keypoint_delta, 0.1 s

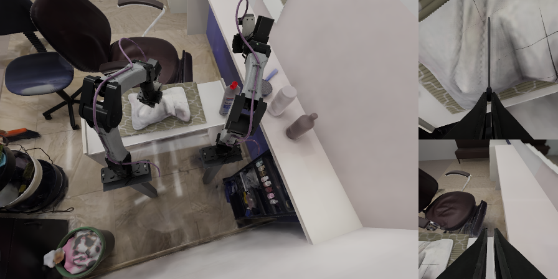R 187 540 710, -25 47 85, 96 3 26, 9. L -189 798 512, -1 100 0, 98 1 -18, 5. Camera 888, 11 91 39, 99 -12 0

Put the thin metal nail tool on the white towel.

R507485497494486503476484501 L503501501495500499506500497
